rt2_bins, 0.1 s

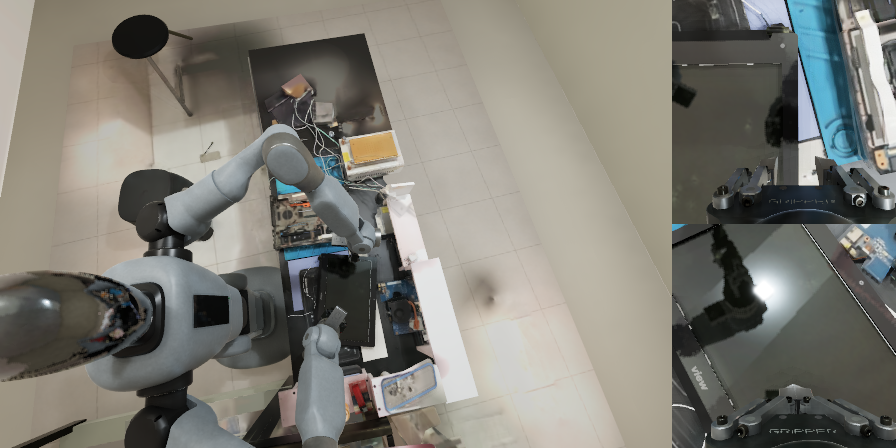R 389 -58 46, 22 22 -95, 71 -70 0, 0. L 475 156 48, -6 1 -100, 23 97 0, 36. Camera 383 -48 1165, 4 29 -96, 99 -16 0

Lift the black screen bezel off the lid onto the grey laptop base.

0 128 128 128 128 128 128 255 128 128 128 128 128 128 165
